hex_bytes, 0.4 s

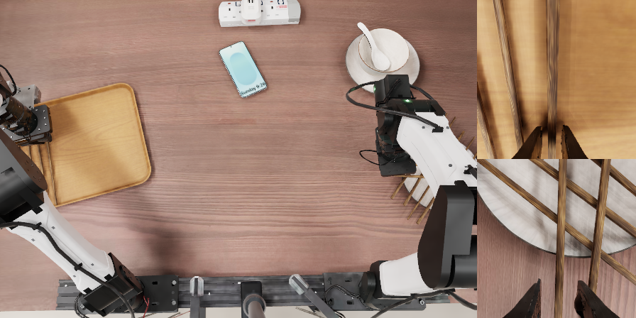R 330 832 255, 34 94 -2, -1 -1 -100, 20. L -458 873 326, 2 100 -2, 96 -2 28, 14. Camera 889, -1 95 30, 100 1 0

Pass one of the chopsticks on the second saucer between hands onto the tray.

7EF7FA86C800800800CBC7F67FE800800800800D9B
